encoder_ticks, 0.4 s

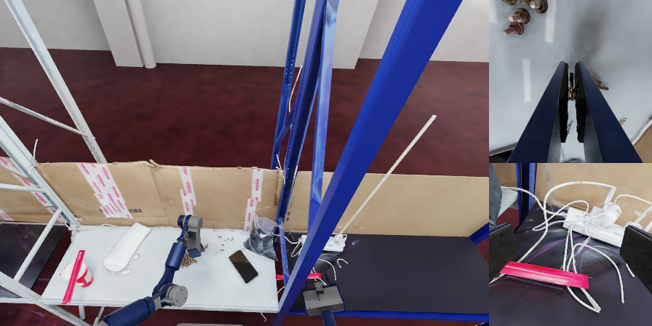R joints -138 69 119 -144 33 34 -15, 388 -400 127, 93 -1 -37, 10 -96 27, 86. L joints -136 -125 77 -52 25 93 -113, 536 148 39, 4 -17 -99, 98 18 1, 4. Camera -43 -56 1281, 70 -1 -71, 1 -100 2
479,2839,3407,404,2424,2430,1882,86,499,625,2923,1456,2331,3108,758,4

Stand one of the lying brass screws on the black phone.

479,2839,3407,404,2424,2430,1882,86,536,626,2933,1377,2278,3125,971,0
